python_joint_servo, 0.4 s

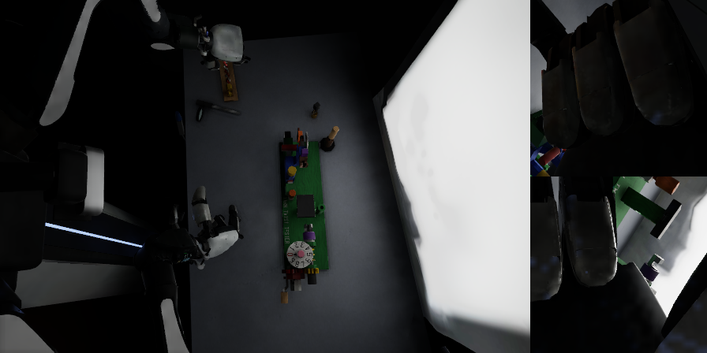R joints -40 -88 31 101 76 -53, 252 55 77, 35 93 -13, -58 33 74, 90, tips 27 132 70, 31 13 79, 22 72 5, 35 72 -11, 51 70 -24. L joints 106 -44 55 138 70 -115, 310 489 68, 1 -26 -96, 100 3 0, 40, tips 36 -104 73, 37 -39 75, 19 -71 12, 34 -70 -2, 41 -78 -26. Camera 358 -130 866, 3 29 -96, 99 -11 0
right.servo_j([-0.701, -1.530, 0.544, 1.760, 1.330, -0.930])
right.gripper.move(0.090)
right.move_thumb(0.027, 0.132, 0.070)
right.move_index(0.031, 0.013, 0.079)
right.move_middle(0.022, 0.072, 0.005)
right.move_ring(0.035, 0.072, -0.011)
right.move_little(0.051, 0.070, -0.024)
left.servo_j([1.854, -0.775, 0.965, 2.405, 1.221, -2.008])
left.gripper.move(0.040)
left.move_thumb(0.036, -0.104, 0.073)
left.move_index(0.037, -0.039, 0.075)
left.move_middle(0.019, -0.071, 0.012)
left.move_ring(0.034, -0.070, -0.002)
left.move_little(0.041, -0.078, -0.026)

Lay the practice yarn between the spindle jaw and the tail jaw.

right.servo_j([-0.689, -1.537, 0.544, 1.779, 1.338, -0.936])
right.gripper.move(0.094)
right.move_thumb(0.027, 0.131, 0.070)
right.move_index(0.031, 0.014, 0.079)
left.servo_j([1.811, -0.837, 0.994, 2.389, 1.213, -1.949])
left.gripper.move(0.036)
left.move_thumb(0.036, -0.104, 0.074)
left.move_index(0.037, -0.038, 0.075)
